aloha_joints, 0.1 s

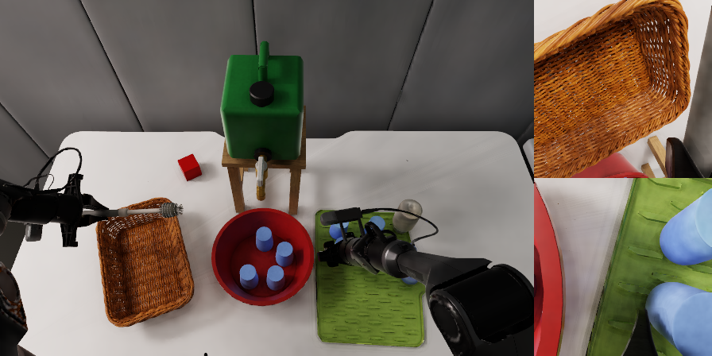R joints 23 108 -46 -25 13 33, 341 -166 50, 40 8 -92, 22 -97 1, 55. L joints 31 97 -66 -38 60 -40, 354 366 168, 33 -38 -86, 94 7 33, 14. Camera -6 -23 896, 54 4 -84, 5 -100 -2
[0.539, 1.691, -1.156, -0.655, 1.045, -0.701, 0.14, 0.399, 1.879, -0.806, -0.434, 0.231, 0.581, 0.55]

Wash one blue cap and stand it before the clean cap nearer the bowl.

[0.539, 1.691, -1.156, -0.655, 1.045, -0.701, 0.00, 0.459, 1.736, -0.808, -0.359, 0.389, 0.599, 0.56]
